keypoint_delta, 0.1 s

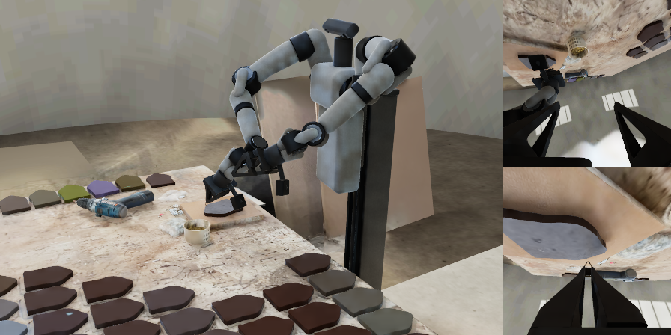R -135 758 1778, -44 82 36, -64 -1 -77, 9. L -21 585 1563, -78 55 28, -48 -26 -84, 90. Camera 824, 0 34 94, 100 0 0

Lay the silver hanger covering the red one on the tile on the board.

R513508481476479512483479519 L500500500498499497502502504
